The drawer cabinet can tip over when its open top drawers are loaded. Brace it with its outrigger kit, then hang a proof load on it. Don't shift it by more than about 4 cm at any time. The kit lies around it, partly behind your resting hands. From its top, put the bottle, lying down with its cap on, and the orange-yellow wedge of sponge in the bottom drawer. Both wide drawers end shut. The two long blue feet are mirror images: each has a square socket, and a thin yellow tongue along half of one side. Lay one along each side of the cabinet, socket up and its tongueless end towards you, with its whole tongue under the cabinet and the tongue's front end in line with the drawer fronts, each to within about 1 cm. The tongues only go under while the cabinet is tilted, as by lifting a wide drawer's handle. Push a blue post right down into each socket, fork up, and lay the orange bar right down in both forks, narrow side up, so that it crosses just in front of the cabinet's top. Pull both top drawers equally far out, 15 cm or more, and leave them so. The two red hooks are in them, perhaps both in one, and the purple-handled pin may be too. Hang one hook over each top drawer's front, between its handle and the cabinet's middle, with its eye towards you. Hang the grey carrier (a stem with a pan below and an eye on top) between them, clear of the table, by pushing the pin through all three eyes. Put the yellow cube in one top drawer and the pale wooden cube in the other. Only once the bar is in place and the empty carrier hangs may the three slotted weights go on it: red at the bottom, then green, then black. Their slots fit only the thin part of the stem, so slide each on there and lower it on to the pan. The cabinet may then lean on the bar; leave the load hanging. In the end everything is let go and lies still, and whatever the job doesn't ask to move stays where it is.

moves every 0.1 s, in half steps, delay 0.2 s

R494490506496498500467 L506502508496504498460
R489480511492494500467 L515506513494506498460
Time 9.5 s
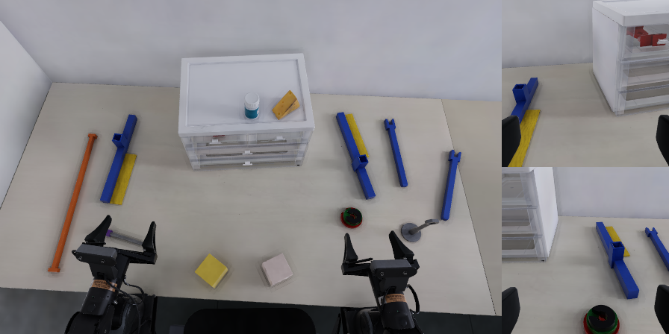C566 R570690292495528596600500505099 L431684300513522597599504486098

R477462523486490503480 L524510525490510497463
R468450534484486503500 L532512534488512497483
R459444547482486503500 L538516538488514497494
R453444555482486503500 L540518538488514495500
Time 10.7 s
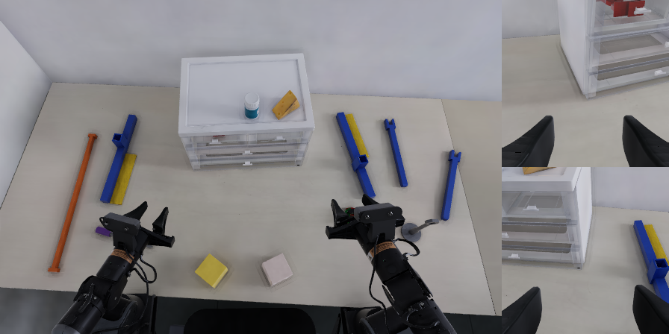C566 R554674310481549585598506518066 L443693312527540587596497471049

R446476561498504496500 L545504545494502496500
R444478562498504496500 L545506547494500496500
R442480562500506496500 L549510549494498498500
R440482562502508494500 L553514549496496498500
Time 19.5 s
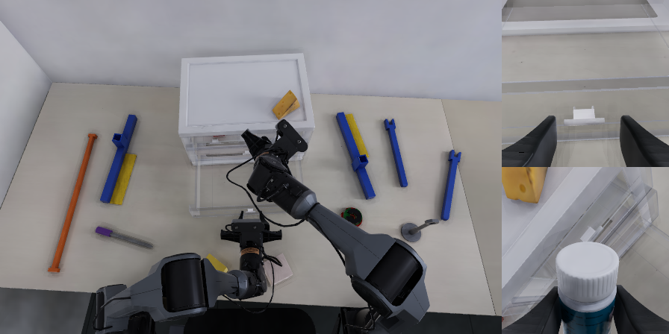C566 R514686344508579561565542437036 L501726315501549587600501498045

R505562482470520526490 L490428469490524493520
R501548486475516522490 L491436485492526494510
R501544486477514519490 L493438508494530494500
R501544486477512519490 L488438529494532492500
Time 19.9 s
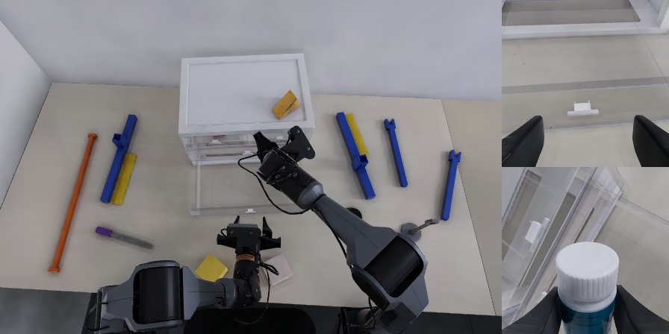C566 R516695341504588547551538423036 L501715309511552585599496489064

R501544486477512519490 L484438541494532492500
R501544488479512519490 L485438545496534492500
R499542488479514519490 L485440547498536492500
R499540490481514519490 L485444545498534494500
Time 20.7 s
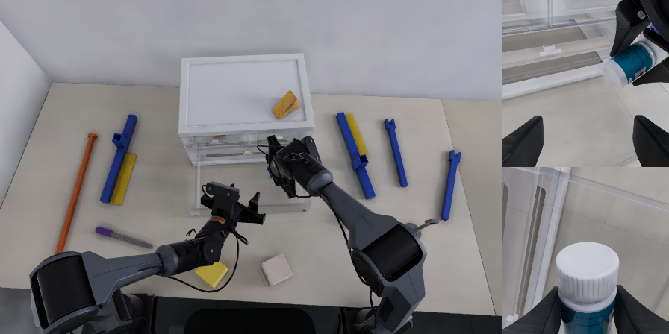C566 R518706339493596528531529409036 L497695324542553574590486459064

R496514496494502506490 L492430541498524498500
R494510496494502506490 L494434536498522498500
R494508496 L496434538498520500500
R494506496 L498434540498520500500
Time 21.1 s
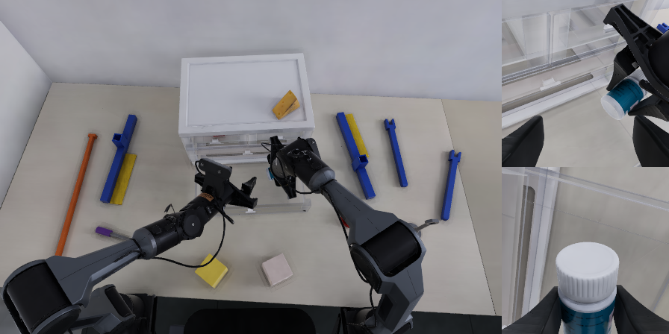C566 R519707339491596526528527408036 L495685332551553568584483449064

R494504496 L500432540498522500500
R494502496 L507434544498524504500
R496502496 L515440547498526508500
R496502498 L514456539496522508500
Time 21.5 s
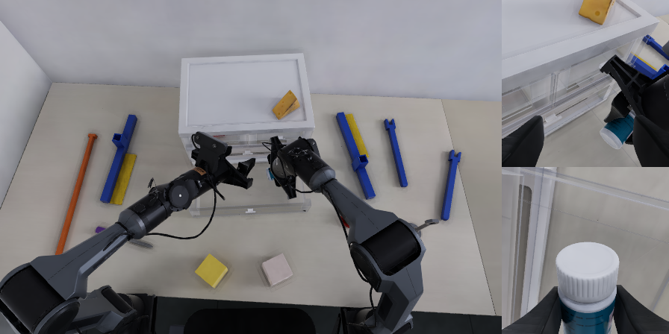C566 R518708339490596525527526408036 L495672340559552562578483440064

L517468545495520512500
L521474555495520514500
L515486541495514512500
L521490543497514512500
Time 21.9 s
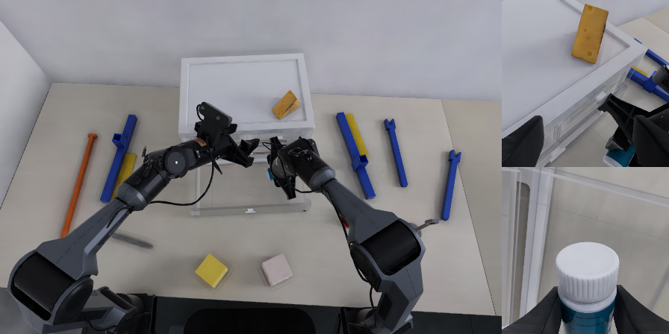C566 R518708339490596524527526407036 L500664349563555555571488431064

L531490546497514514500
L545488553499516516500
L545492547499514514500
L536498528499510512500
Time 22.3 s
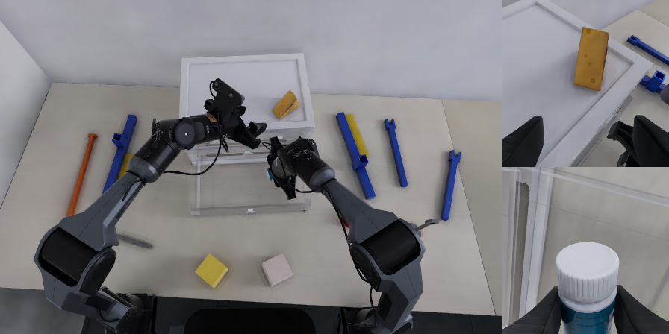C566 R518708339490597524527526407036 L505661358564559550566493425064

L535504518499510510500
L533504512498508508500
L531502512500508508500
L527502510500506506500
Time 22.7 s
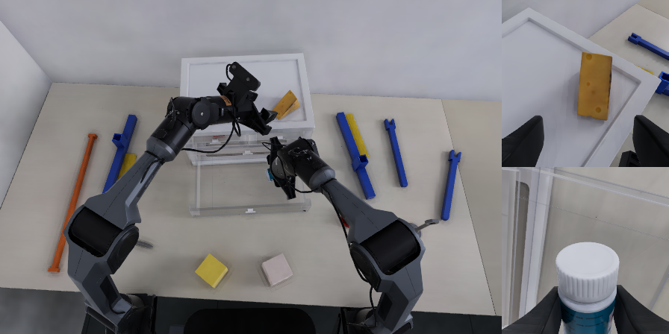C566 R518708339490597524527526407036 L511661364563561548562498421064

L516502505498504504500
L514504501498502504500
L512504501
L516506501498502504500
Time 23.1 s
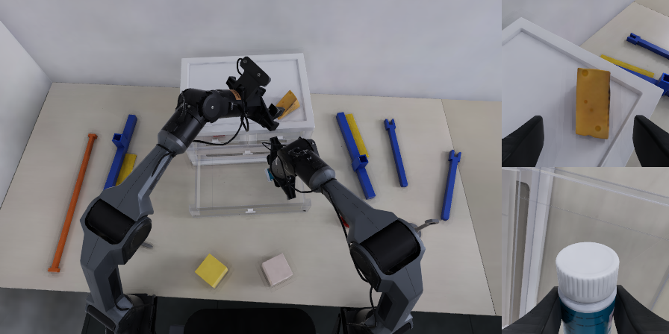C566 R518708339490596524527526407036 L514661366563562547559500420064

L516506503
L512506499498502504500
L508504500
L508504498
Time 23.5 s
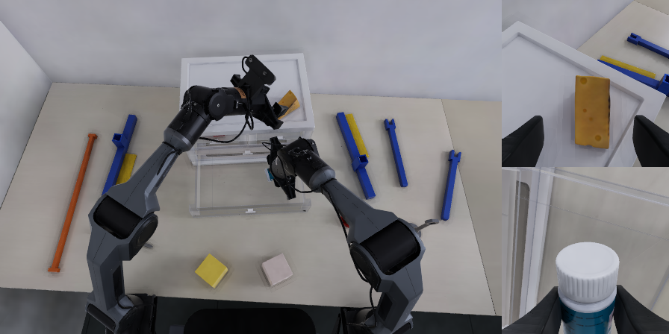C566 R518708339490596524527526407036 L517661368562563547559502419064

L506502496
L504502494
L502502494
L500502494
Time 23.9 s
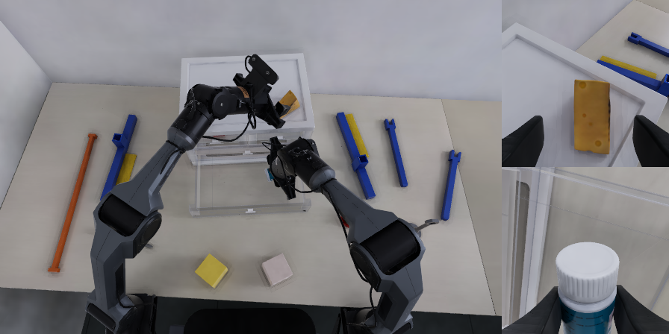C566 R518708339490596524527526407036 L518662368562563547558502419064

L500502494
L500502494
L500502494
L500502494
L500502494
L500502496
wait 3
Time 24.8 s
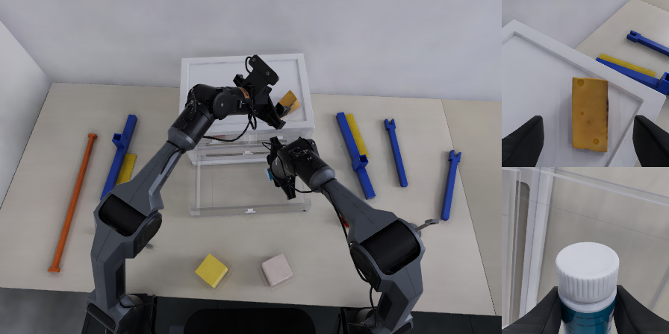C566 R518708339490596524527526407036 L518662368562564546558502419064

hold
R501518486
R500534474
R501560482
R498570496
R498550506
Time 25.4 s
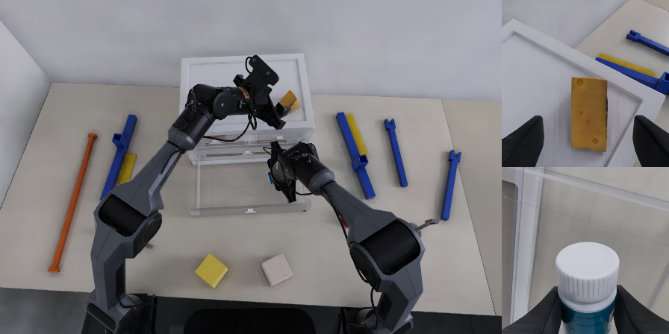C566 R519714336490597523528525407036 L518662367562564546558502419064

R500550508 L513512509
R501550510 L527526516
R501544510 L536536524
R502536508 L538540526
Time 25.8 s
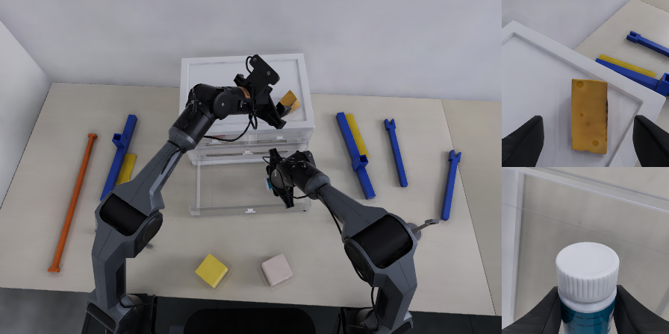C566 R518722337489596524528526408036 L519663368562564546558502419064

R504520504 L534534526
R504510502 L527528522
R506504500502502498518 L519520517
R506502500500502498518 L513516511
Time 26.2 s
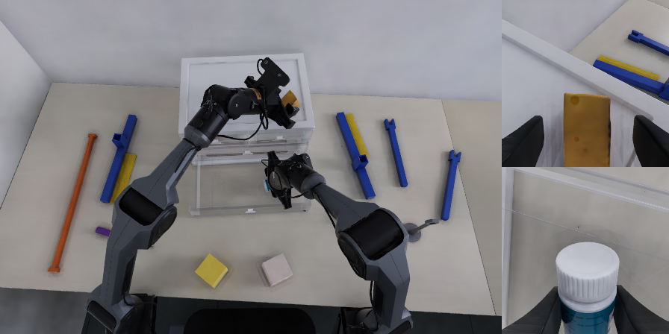C566 R517726338489596524528526408036 L525669372562564546558502419064

R506502500500500498516 L506508508502500500460
R506502500 L504504504502500500460
R506502500 L502502502502500500473
R506502500 L502500502502500500493
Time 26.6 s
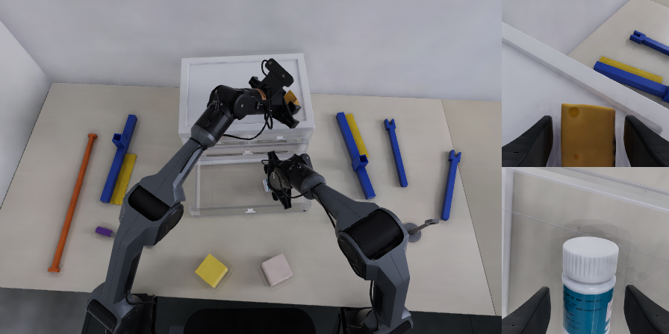C566 R517727338489596524528527408053 L527671373562564546558502419031

R506502500
R504500500
R504502500
R504502500
R504502500
R506476492
R507452486
R507426478 L498490502
R506410474 L498478502
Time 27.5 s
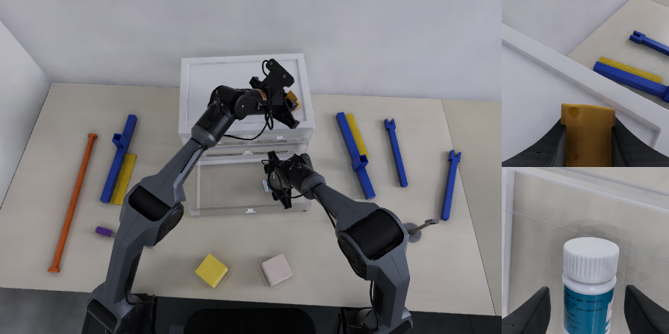C566 R518725338489596525528527408053 L527671373562564546558502419025

R505422478 L498474500
R525440482500486494500 L493466488496496502500
R545460483497472490500 L489462479492494504500
R561474488495458486500 L479474455486488507500
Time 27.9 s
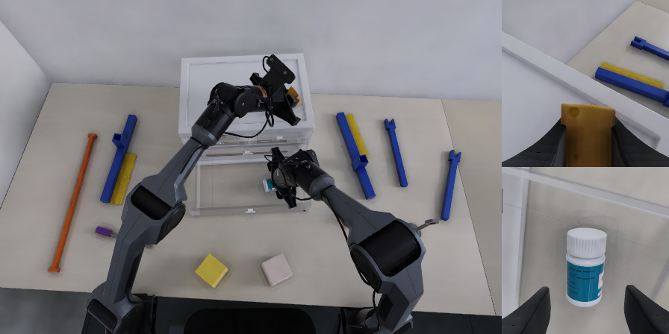C566 R520714334490597524529526408053 L527667374562562547559503419025

R575486489493454486500 L470488436481482511500
R576494495491454489500 L461498420479478511500
R572498502491454489500 L455498417481478511500
R550496503494466492500 L462496438486482507500
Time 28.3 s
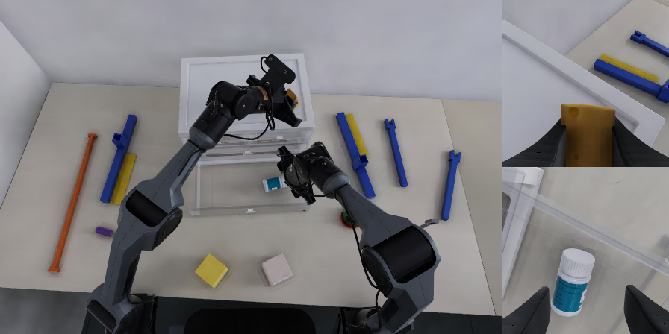C566 R531711334492598520552521417053 L524664366555569547565500424025

R546496505494468494500 L462496442490482505500
R547498511494466494500 L460500436492480504500
R543500511496470494500 L462500440492482502500
R549502513494468494500 L459514446492480502500
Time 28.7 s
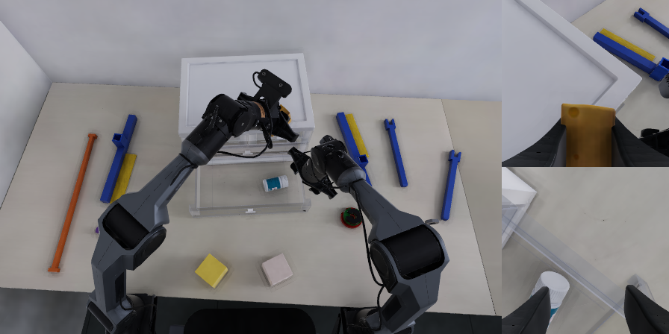C566 R541711336494599515569515429053 L518665355547575546572498431025

R551504513494466494500 L453528451492478504500
R547502511494468496500 L455532459494480504500
R543502511496470496500 L454544473494478504500
R543500509496470496500 L451552485496478504500
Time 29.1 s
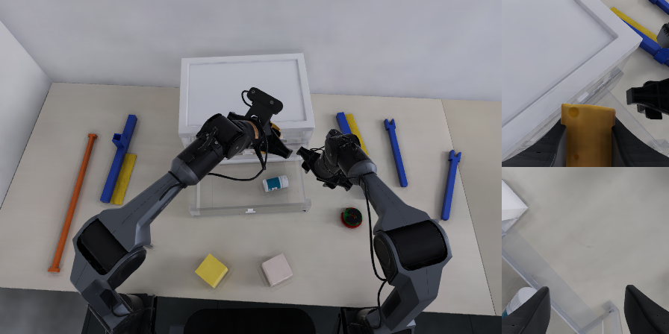C566 R550712338496599511581510442053 L512669346539579547579497439025

R545500511496470496500 L445562491496476504500
R531500508496478498500 L460544496498482502500
R531500508496478498500 L460542498498482502500
R535500508496474498500 L454546501498480502500
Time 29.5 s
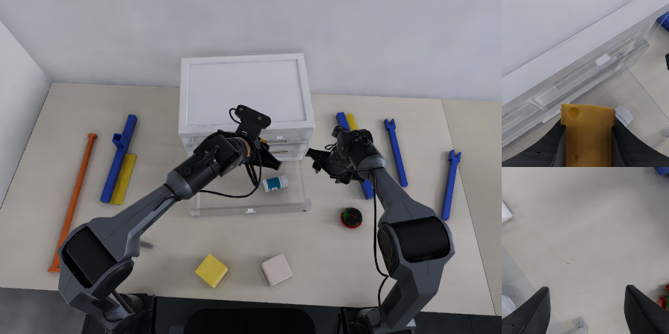C566 R557713340497600509589507456053 L505679343531581549586498448025

R545500509496470498500 L442558500498476502500
R533500508496478498500 L452544501498482502500
R533500508496478500500 L450544501500482502500
R535500508496476498500 L446546501500480502500
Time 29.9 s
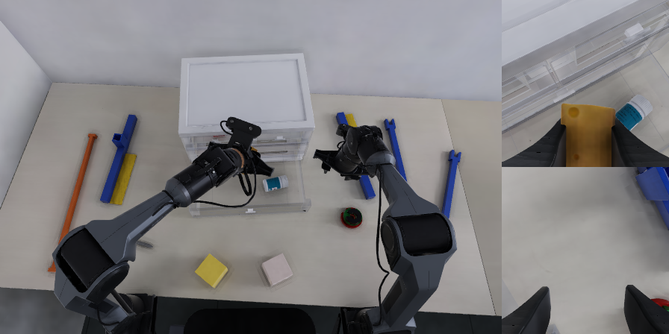C566 R564714341498600506595504469053 L499688342525583550590499457025

R545500509496470498500 L438558500498476502500
R532500506498478500500 L450542503498482500500
R534500506498478500500 L448542501498482500500
R537500508498474498500 L444548499498482500500
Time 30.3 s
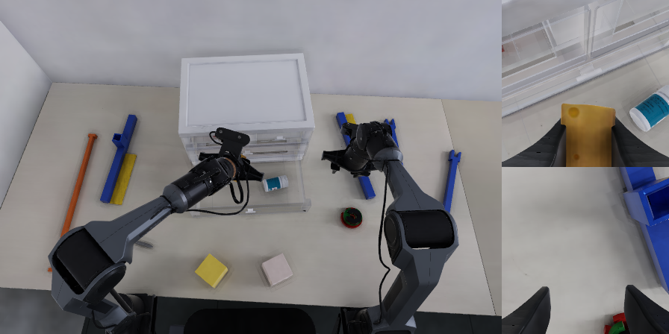C566 R570715342498600504598502482053 L491697342519584551594500465025

R545500509496470498500 L436560496498478500500
R533498508498478498500 L448544497498482500500
R541500508498474498500 L464550504498488500500
R547500507498470498500 L475558510500492500500
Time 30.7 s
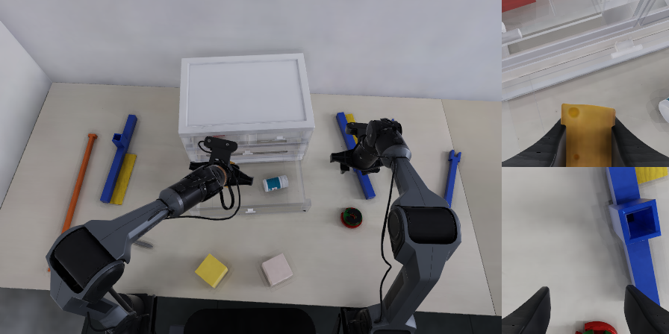C566 R576715344499600503600502495053 L484705341514584552596500474025

R547500507496470496500 L481562509500494502500
R540500506496476498500 L481566509498494502500
R530498504498480498500 L485558509
R524498503498484498500 L487552509
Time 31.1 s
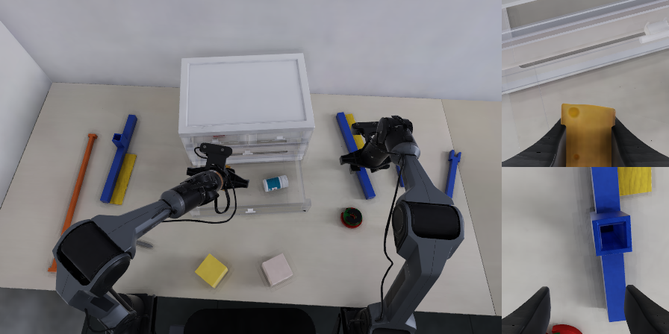C566 R583716345499600501599501510053 L482713342513584553597500476025

R520498503500488498500 L486544507
R514498503500492498500 L486534505
R512496501500494500500 L484528505
R510496503 L484526505
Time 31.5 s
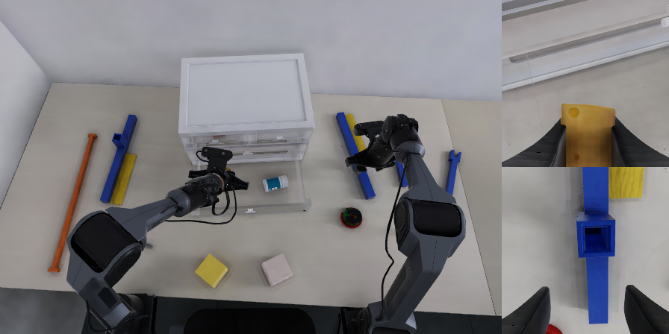C566 R586717345500600500598500517053 L482720344513584553597500476025

R510496503500496500500 L484528503
R508496504 L484526503
R504496502 L484524503
R504496500 L482522503
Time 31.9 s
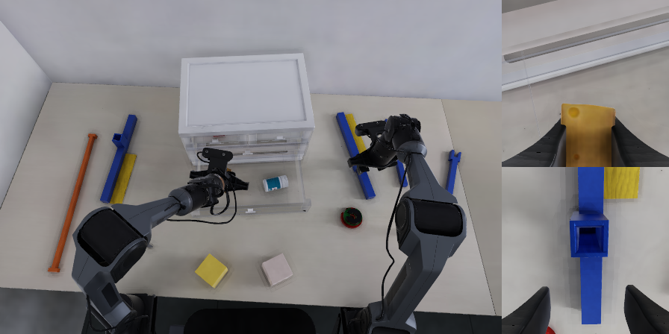C566 R587717346500600501598500520053 L482722344514584553597500476025

R502496500 L482520503
R502496500 L484514501
R502494500 L484512499
R502494500 L484510499
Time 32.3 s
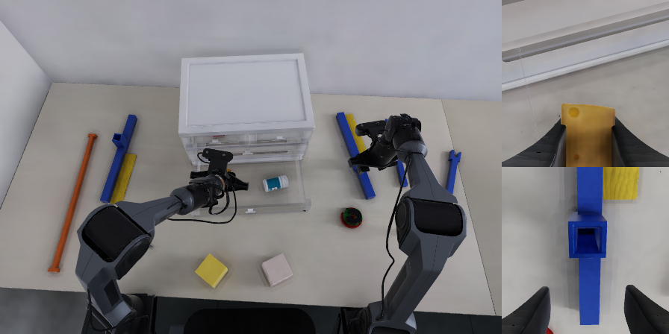C566 R588717346500600501598500520053 L482724345514584553597500476025

R502496500 L484510499
R502496500 L484510499
R502496500 L484510499
R502496500 L486508499
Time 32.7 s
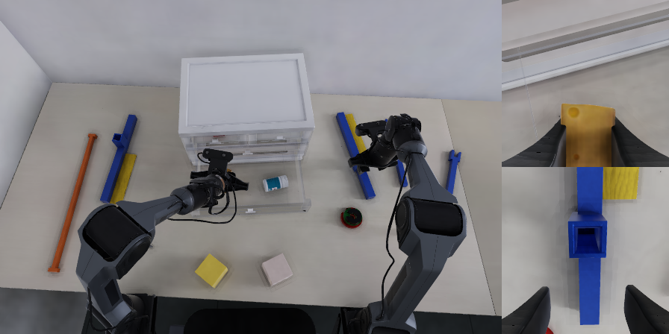C566 R588717346500600501598500520053 L482724345514584553597500476025

R502496500 L488506499
R502496500 L492504498
R502496500 L494502498
R502496502 L496502498
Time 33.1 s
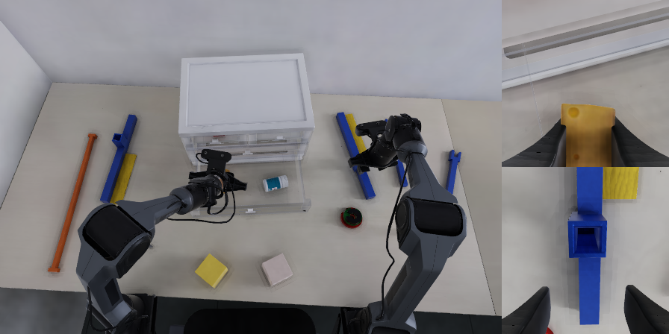C566 R588717345500600500598500520053 L481725345513584552597500477025

hold
hold
hold
hold
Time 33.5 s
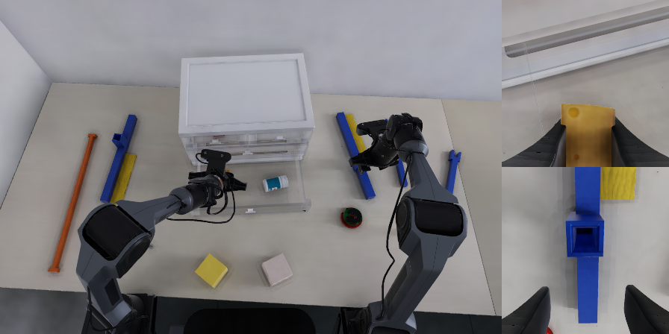C566 R588716346500600501598500520053 L481725345512584552597500477025

hold
R500524500 L498500500500500502522
R502546502 L498500500500500500522
R502564502 L500500500500500500512
R502570504
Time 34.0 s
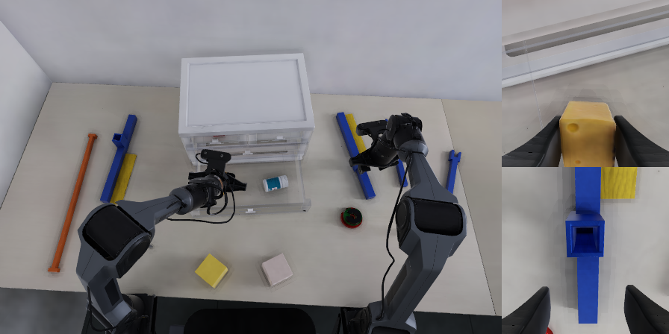C566 R588718345500600500598500520053 L480725345512584552597500477046

R500564504 L500482498
R500556502 L500466492
R500540502 L501440484
R498528502 L499418480
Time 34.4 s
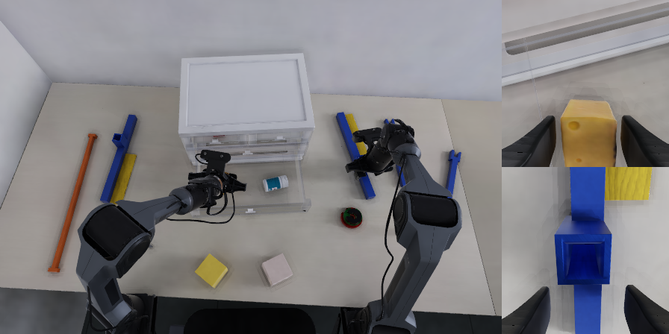C566 R588729346500600499598501520053 L480725344512585552597500477046

R498518502 L503430480
R498510500 L509432475500504494500
R498508500 L514428471499506488500
R498506500500500500460 L524434468497510478500
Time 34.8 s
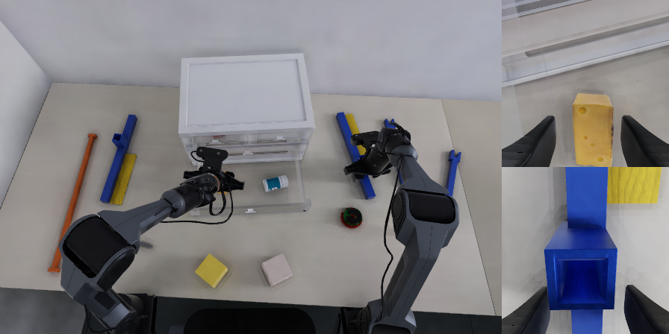C566 R589732346500600499598500520053 L478715341511585552598501478046

R498506500500498500460 L530450464494512470500
R498504500500500500461 L532466466496514468500
R498502500502500500479 L532468472500514466500
R498502500502500500479 L535468476508512469500
